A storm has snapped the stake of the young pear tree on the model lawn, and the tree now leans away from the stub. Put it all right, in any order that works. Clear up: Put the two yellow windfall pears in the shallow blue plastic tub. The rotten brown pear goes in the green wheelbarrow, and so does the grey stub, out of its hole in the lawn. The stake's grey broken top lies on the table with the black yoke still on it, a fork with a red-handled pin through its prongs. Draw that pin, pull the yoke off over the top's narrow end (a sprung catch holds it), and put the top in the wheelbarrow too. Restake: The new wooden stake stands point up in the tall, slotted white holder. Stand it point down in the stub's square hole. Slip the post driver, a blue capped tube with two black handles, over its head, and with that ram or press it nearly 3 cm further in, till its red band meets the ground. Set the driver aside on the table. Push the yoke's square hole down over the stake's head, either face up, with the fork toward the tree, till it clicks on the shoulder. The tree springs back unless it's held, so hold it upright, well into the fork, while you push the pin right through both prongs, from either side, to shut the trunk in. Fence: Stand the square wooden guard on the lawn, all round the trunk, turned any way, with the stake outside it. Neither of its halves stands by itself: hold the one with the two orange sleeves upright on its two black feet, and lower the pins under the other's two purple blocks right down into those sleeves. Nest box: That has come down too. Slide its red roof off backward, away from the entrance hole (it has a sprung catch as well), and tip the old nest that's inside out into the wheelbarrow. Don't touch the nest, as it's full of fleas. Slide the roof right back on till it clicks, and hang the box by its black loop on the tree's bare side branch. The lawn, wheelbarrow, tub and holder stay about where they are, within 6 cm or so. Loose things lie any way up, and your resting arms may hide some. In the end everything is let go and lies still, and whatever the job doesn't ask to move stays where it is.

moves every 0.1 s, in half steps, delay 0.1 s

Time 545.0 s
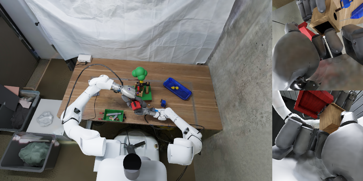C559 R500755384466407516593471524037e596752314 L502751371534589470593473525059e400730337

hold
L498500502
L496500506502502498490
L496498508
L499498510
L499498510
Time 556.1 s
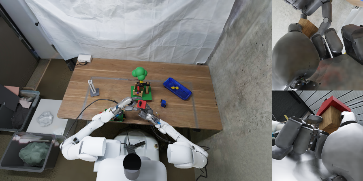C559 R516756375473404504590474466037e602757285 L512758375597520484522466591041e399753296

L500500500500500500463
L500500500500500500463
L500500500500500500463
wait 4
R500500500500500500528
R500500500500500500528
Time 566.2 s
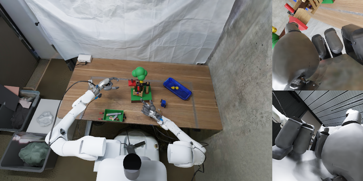C559 R522760383473404504590474466060e600758292 L464765424588547507490505599056e385733303

L488504497500498500500
L492502498
L496502498
hold
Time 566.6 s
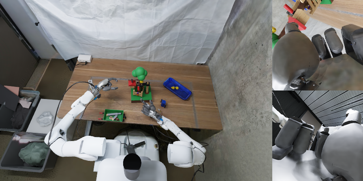C559 R522760383473404504590474466060e600758292 L462765423588547507489505599056e384733302

hold
hold
hold
hold
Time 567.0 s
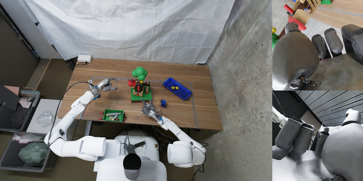C559 R522760383473404504590474466060e600758292 L462765423588547507489505599056e384732302

hold
hold
hold
hold
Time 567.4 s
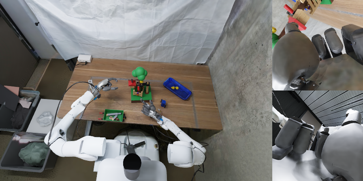C559 R522760383473404504590474466060e600758292 L462765423588547507489505599056e384732302

hold
hold
hold
hold
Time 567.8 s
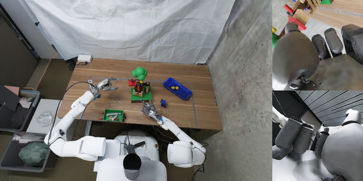C559 R522760383473404504590474466060e600758292 L462765423588547507489505599056e384732302

done
